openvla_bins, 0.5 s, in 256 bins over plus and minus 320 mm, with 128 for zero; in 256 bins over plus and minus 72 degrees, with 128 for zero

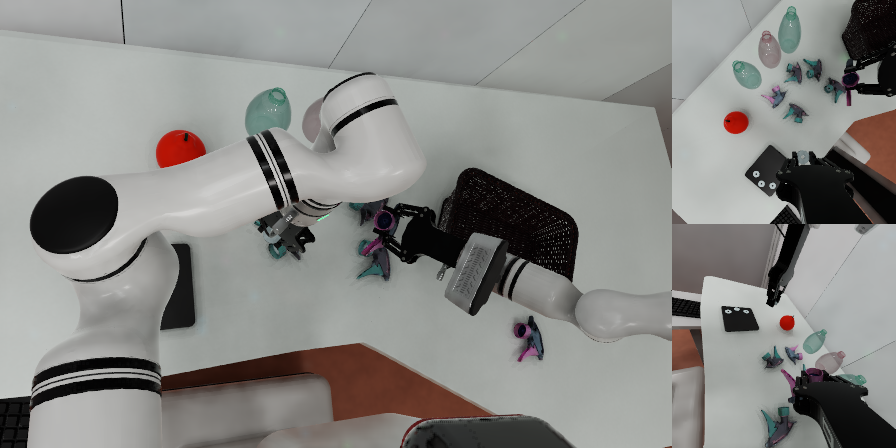R 81 -3 781, -75 -36 55, 41 -91 -4, 31. L -85 12 676, -34 26 90, 71 70 7, 24. Camera 861, 34 -26 -91

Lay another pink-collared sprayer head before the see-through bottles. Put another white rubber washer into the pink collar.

94 131 120 118 77 164 0 149 122 134 127 128 129 88
